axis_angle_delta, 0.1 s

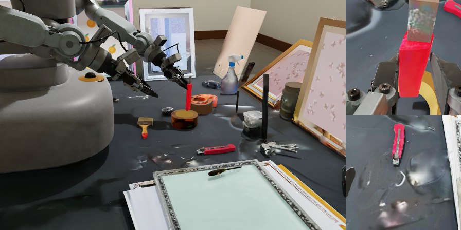R 302 -224 269, 81 9 -59, 11 -99 1, 92. L 498 103 170, 55 -61 -56, -71 -70 7, 25. Camera 158 -1218 600, 19 91 -38, 98 -20 0

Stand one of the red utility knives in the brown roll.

left position: 0.3 -0.4 -0.5; rotation: 0.59 -0.47 -0.65 1.5; gripper: 0.0
